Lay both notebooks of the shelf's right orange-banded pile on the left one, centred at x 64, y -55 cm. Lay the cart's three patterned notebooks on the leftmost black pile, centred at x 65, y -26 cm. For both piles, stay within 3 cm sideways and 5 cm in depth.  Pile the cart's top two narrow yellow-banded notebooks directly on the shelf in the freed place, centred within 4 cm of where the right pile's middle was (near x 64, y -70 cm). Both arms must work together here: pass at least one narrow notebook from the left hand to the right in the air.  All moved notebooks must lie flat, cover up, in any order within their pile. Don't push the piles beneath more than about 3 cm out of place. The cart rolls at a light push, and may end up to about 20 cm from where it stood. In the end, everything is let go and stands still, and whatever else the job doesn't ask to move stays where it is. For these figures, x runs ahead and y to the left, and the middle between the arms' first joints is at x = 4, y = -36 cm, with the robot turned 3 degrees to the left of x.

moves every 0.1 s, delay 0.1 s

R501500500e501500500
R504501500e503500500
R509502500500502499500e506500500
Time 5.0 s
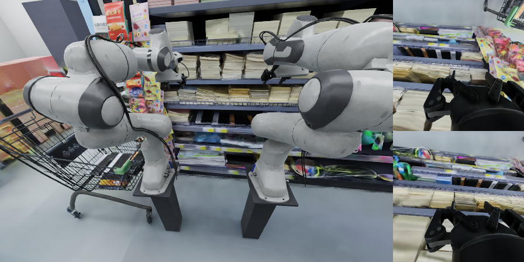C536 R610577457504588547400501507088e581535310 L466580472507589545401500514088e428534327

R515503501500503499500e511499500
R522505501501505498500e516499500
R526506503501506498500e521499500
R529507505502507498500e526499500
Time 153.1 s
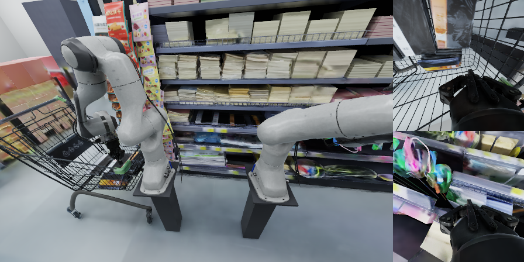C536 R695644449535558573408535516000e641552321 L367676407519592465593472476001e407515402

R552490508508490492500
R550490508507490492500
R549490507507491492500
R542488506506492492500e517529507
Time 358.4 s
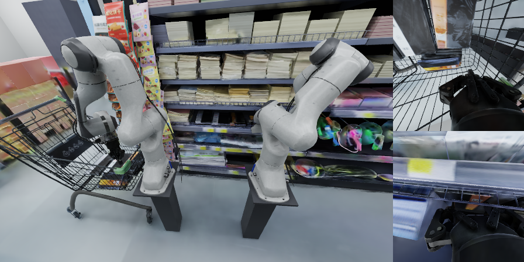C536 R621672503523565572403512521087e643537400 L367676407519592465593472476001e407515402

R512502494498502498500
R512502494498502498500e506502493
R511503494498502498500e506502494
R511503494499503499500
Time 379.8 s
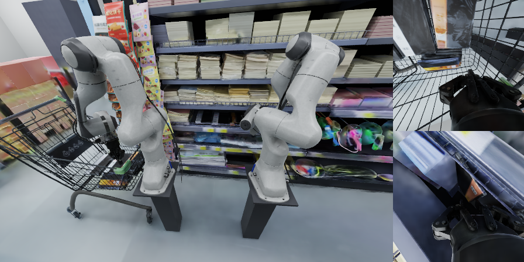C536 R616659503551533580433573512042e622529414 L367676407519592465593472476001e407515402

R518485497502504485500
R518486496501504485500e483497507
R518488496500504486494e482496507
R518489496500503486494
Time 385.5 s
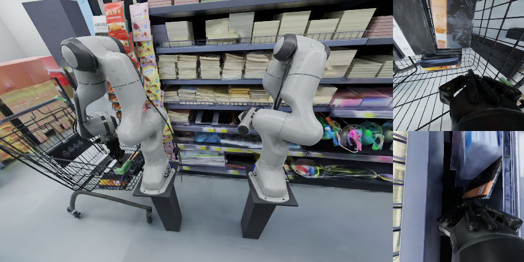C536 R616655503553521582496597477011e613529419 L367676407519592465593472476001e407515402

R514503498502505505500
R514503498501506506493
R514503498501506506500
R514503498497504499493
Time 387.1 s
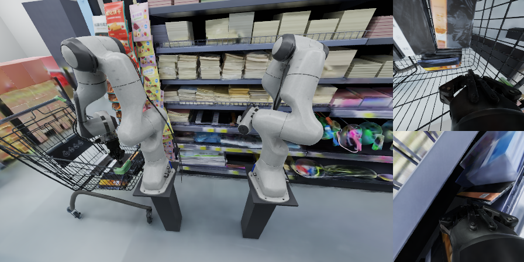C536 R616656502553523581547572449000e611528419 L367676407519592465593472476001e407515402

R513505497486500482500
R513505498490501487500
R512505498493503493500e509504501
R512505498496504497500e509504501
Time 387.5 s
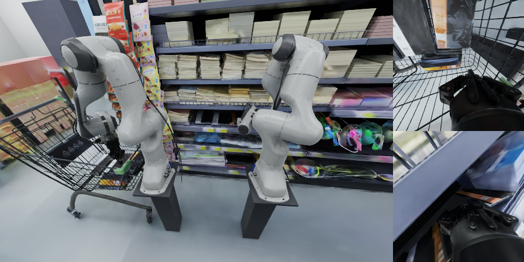C536 R617656502554523581559558444000e611528419 L367676407519592465593472476001e407515402

R512505498498504499500
R512505498498505501500
R511505498499505501500
R511506498499505501500
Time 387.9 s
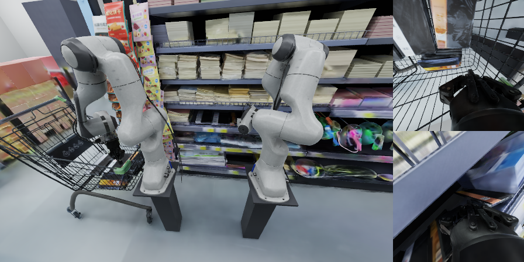C536 R617656502554523581561556444000e611528419 L367676407519592465593472476001e407515402

R511505498499505501500
R511505498499505501500
R511505498499505501500
R511505498499505501500
R511505498499505501500
R511505498499505501500
R511506498498504496500
R511507498497503491500
R511507498497502487500
R510508498498502484500e517524519
R506508499498501483500e518527520
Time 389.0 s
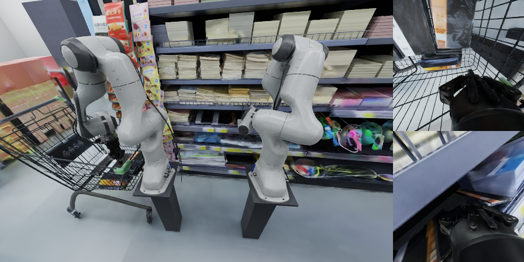C536 R620657501557521580566547441000e612530421 L367676407519592465593472476001e407515402

R496506504498498484500
R490504507498497484500
R489500509498496484500
R487498510498496484500e509521515
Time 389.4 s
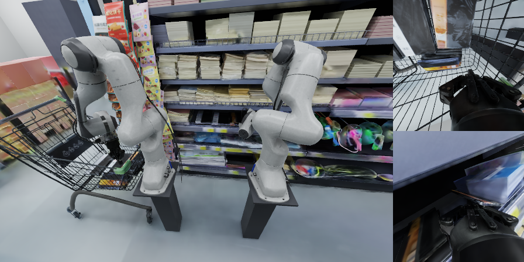C536 R623659499560516579572531438000e615535424 L367676407519592465593472476001e407515402

R486497510498496484500e509520514
R486497509497496484500
R487498509497496484500
R487497509499497489500
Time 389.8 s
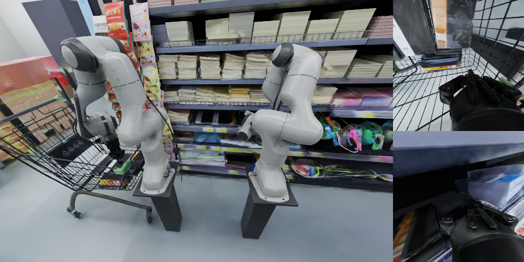C536 R623660499560512579578515439000e616538427 L367676407519592465593472476001e407515402

R487496509502497494500e505512508
R486495509503497497500e505510506
R486494509504498498500
R487494509504498499500
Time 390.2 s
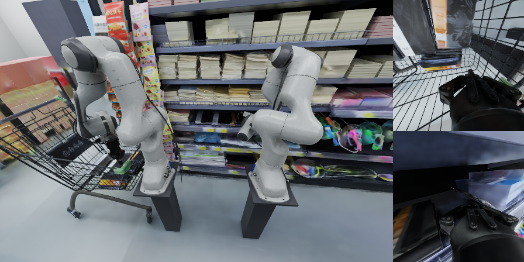C536 R622660499560511579579509439000e617539428 L367676407519592465593472476001e407515402

R487494508504498499500
R488496507503498500500
R491497505
R496498502
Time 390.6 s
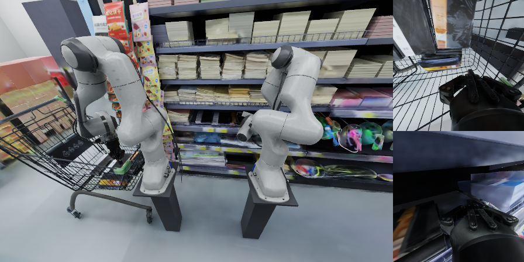C536 R619659501558508581580511441000e617541429 L367676407519592465593472476001e407515402

hold
hold
R502499499
hold
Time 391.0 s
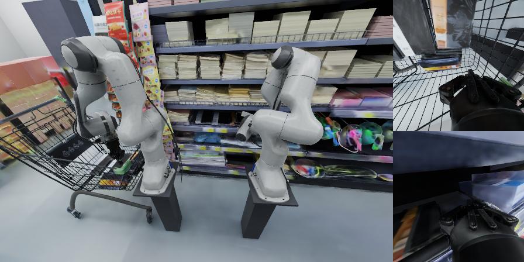C536 R619659502558508581580511441000e618541429 L367676407519592465593472476001e407515402

hold
hold
hold
R498500499502501504514
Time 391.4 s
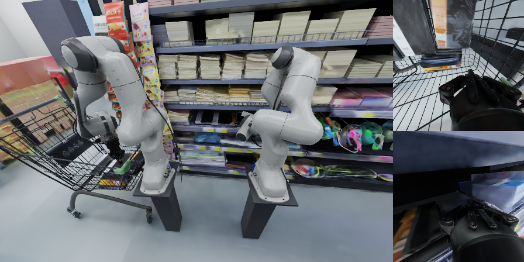C536 R619659502558508581580511441000e618541429 L367676407519592465593472476001e407515402

R497500500503501509507
R497500501505501513512
R498501500506502516500
R499502500506502517511
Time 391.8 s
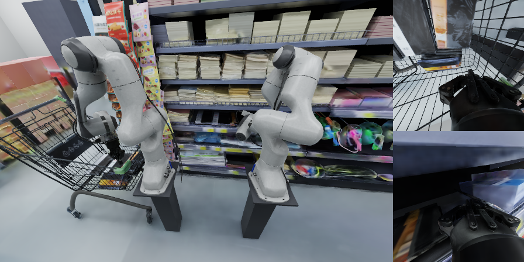C536 R619658503559509581578519441011e620541428 L367676407519592465593472476001e407515402

R499502500506502519506
R499502499505502519508
R499501499505502520500e494484489
R500499499507502521500e491481488
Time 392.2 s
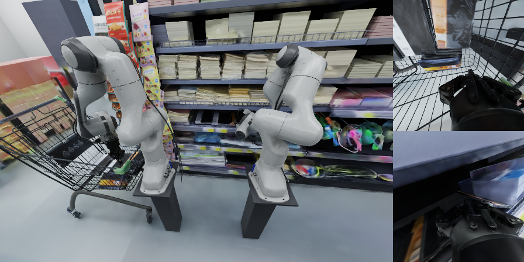C536 R618659503558514580572537441022e622540426 L367676407519592465593472476001e407515402

R501496498508503522500
R502494497509504523500
R503493496509505523500
R503494494509505522500e487478485
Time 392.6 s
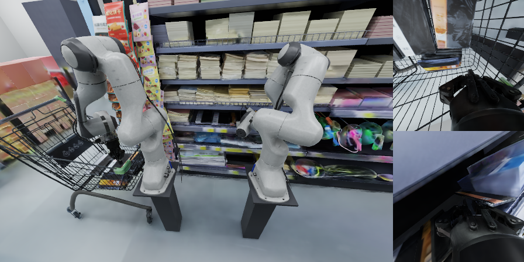C536 R618658504557517580563553444022e622538424 L367676407519592465593472476001e407515402

R503495493508505521500e485478487
R502494493508505521500
R501493493509505520500
R502493493509505520500
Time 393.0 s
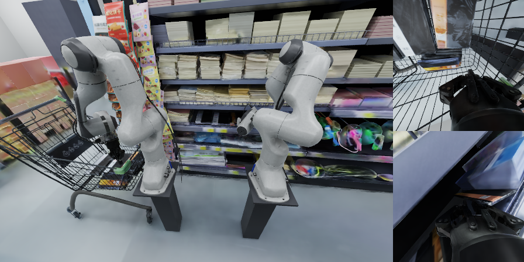C536 R619657504557520580550569447022e622535421 L367676407519592465593472476001e407515402

R502494492509505520500
R502495492510506521500e487484489
R502495492512506522500e486485491
R502495492513507523500
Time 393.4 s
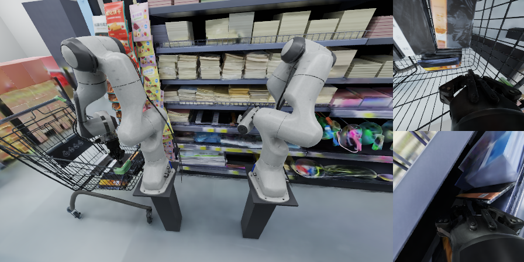C536 R619656503557521580534582454022e622533419 L367676407519592465593472476001e407515402

R502495493514507523500
R502495492515507524500
R503495492515507524500
R503496492515507524500e490490494
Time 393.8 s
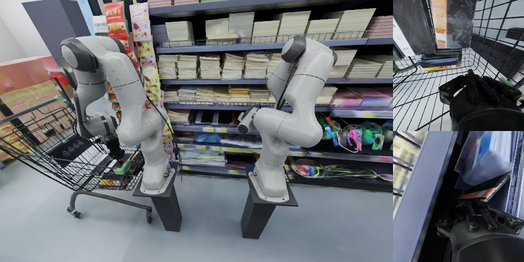C536 R620655503557521579513593466022e622532418 L367676407519592465593472476001e407515402

R503496492515506523500e489490495
R502497492515506522500
R503497492515506522500
R504497492515506522500
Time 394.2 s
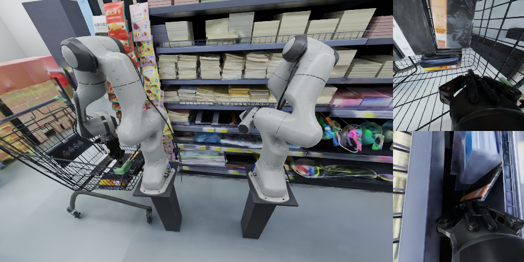C536 R620655502557521579492598480022e622532417 L367676407519592465593472476001e407515402

R505496492515506522500e492492495
R505497493514506522500e491491494
R505498493514506523500
R506499493513506523500
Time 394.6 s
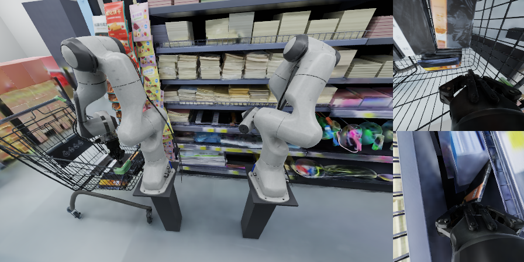C536 R621654501557521579471596496022e623531416 L367676407519592465593472476001e407515402

R506501492512506524500
R506502493508504521500e490486489
R505503494505503517500e487485489
R505502495502502514500
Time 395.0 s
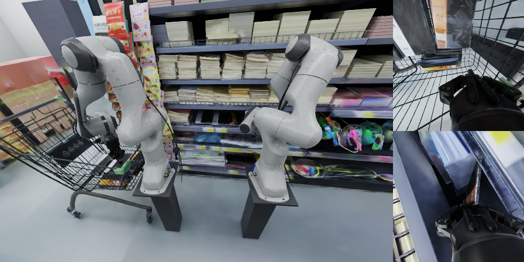C536 R622656500557524578453588507022e624531414 L367676407519592465593472476001e407515402

R505502495501502512500
R506501495501501509500
R505500496500501506500
R503500496500501504500
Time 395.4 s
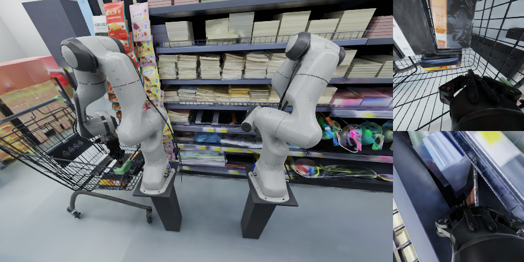C536 R623656500556528578446584509022e623529413 L367676407519592465593472476001e407515402

R502500496500500504500
R501500496500500503500
R501500497500500503500
R501499497
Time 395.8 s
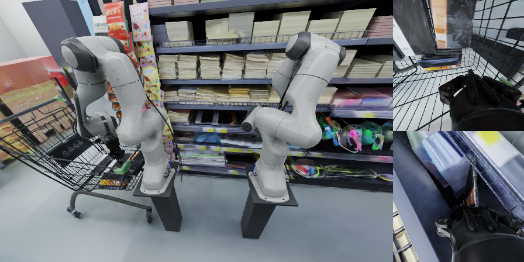C536 R624656500556529578444583509022e622528412 L367676407519592465593472476001e407515402

R501499497
R501499498
hold
hold
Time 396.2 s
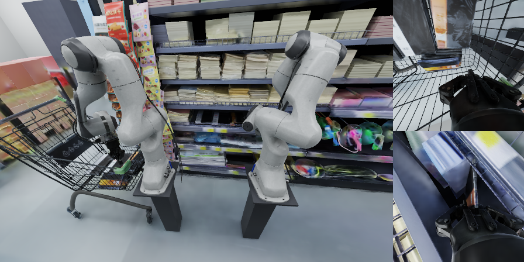C536 R624656499555529578444582509022e621527411 L367676407519592465593472476001e407515402

R498501501
R497501501
R498501501
hold
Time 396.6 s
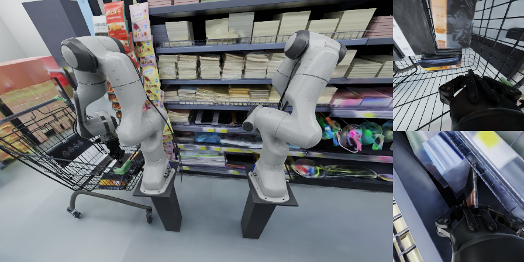C536 R624656499555529578444582509022e621527411 L367676407519592465593472476001e407515402

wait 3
R501501501
R502501500
R501502501500501500491
R500502501500501500491
R499502501500501500490e493499504
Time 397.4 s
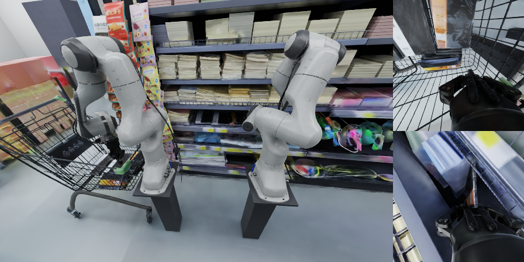C536 R624656499555529578444582509012e620527412 L367676407519592465593472476001e407515402

R498502501e491499505
R498501502500501500488
R499498502500500500490
R501497502501500500492
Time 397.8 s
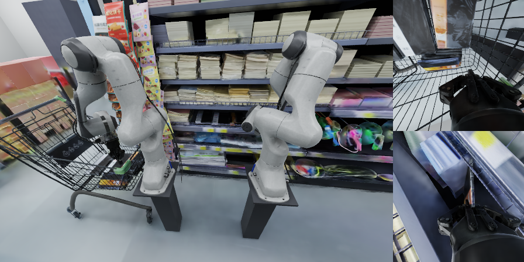C536 R622657499555530578444582509009e619527413 L367676407519592465593472476001e407515402

R502497502501500500492
R502497502500500499492
R502497502
R501497502
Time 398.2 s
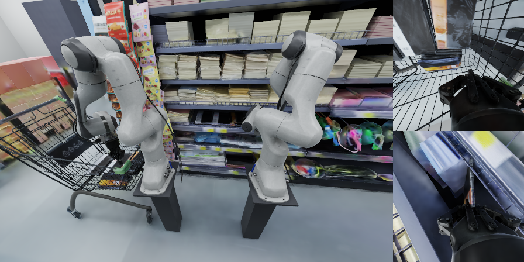C536 R623657499555530578443582509009e618527413 L367676407519592465593472476001e407515402

R501497502
R501498501
hold
hold
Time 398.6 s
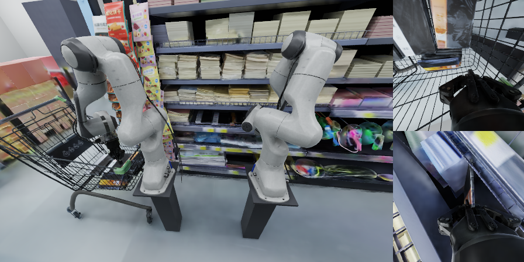C536 R623656499555529578444582509009e618526413 L367676407519592465593472476001e407515402

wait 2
R497500502
R494498504499500499492
R491498505498500498492
R489497506498499498492
R483496508498499496492
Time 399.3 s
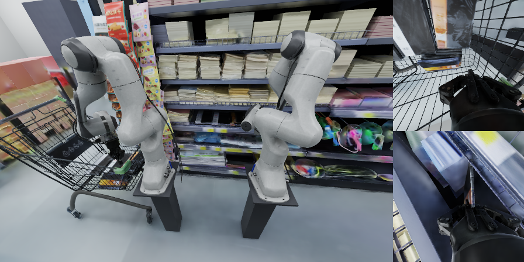C536 R622656500556529578444583509009e616526413 L367676407519592465593472476001e407515402

R478495509498500495492
R473495509498501493492e489505513
R471495510498501492492e491509517
R468495510499502491492
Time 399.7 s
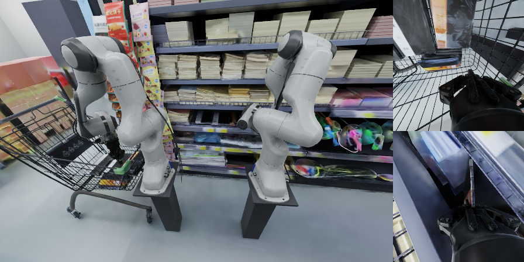C536 R615654503558528577448585507009e613527416 L367676407519592465593472476001e407515402

R467497509499502490492
R464501508499503490492
R461500510499503490492
R459500511499503491492e510534532
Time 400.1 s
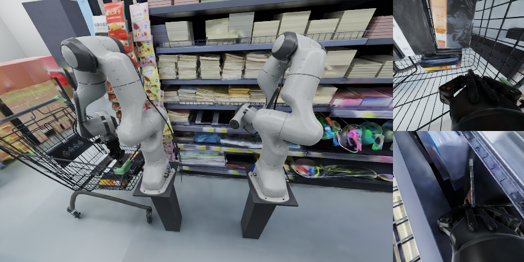C536 R605653505561525575455589507009e610530422 L367676407519592465593472476001e407515402

R458500511499502493492e514536532
R458501511499503495492
R459501510499503496492
R458501510500504497492e510541531
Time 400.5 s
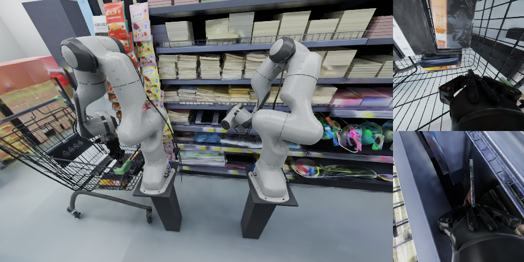C536 R594653508562523575458590507009e609536428 L367676407519592465593472476001e407515402

R458501508500503497492e510543530
R469502506500503498492
R474502505499503498492
R479502504499503498492e514537520
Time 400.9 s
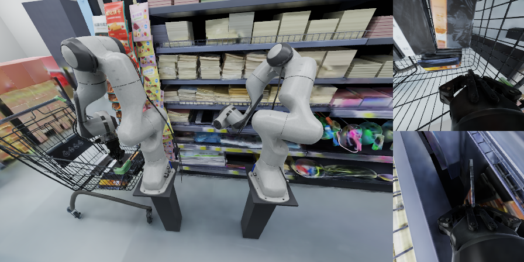C536 R582652511563522575459591508009e610543434 L367676407519592465593472476001e407515402

R484502502499503498492e517536517
R485502501499503499492
R486502501
R488501502
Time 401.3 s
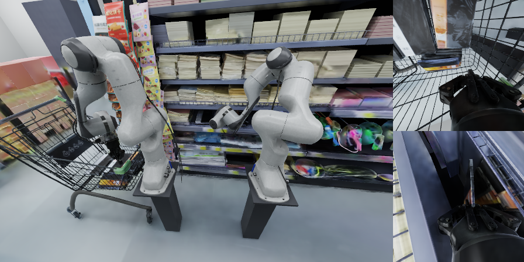C536 R578653511564523573459591507009e611548437 L367676407519592465593472476001e407515402

R490500502e519534512
R490499502e520535512
R490501502
R492502502
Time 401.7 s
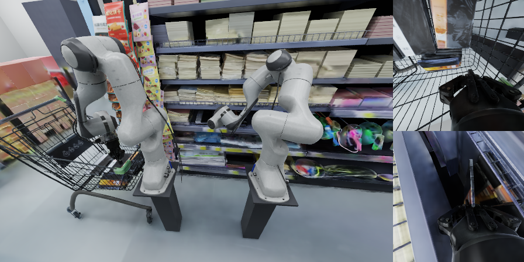C536 R574653511564522574460591507009e612552439 L367676407519592465593472476001e407515402

R495502502501502501492
R497501502501502502492e523532506
R498501502e522529505
hold
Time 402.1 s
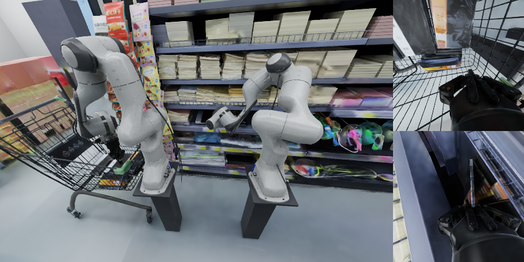C536 R573653512564522574459591508009e613555440 L367676407519592465593472476001e407515402

hold
hold
hold
R500502499
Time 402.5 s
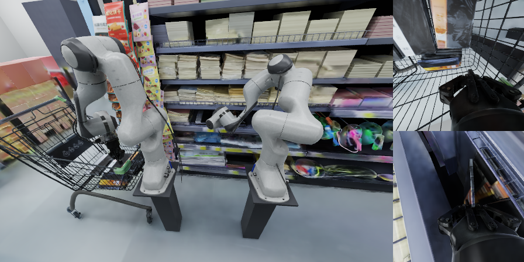C536 R573653512564522574459591509009e615558440 L367676407519592465593472476001e407515402

R500503498
R500503498
R499503498
R499503498
